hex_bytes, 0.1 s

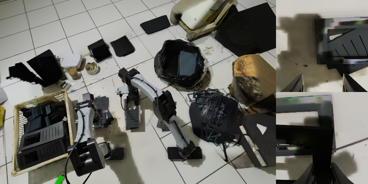R -49 889 443, 0 100 0, -9 0 100, 21. L -255 871 255, 1 100 -1, -5 1 100, 46. Camera 963, -2 88 47, 100 2 0

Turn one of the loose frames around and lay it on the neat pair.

85082085B8018037B4EEA8017FF89F8008008008B7
